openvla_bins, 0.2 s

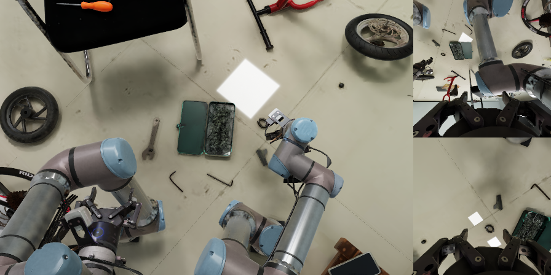R 300 -17 1286, 1 1 100, -98 21 1, 88. L -232 130 817, -1 -67 74, -100 -5 -6, 88. Camera 1439, -4 -20 -98

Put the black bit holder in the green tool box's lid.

111 152 165 114 129 114 255 128 128 128 128 128 128 255
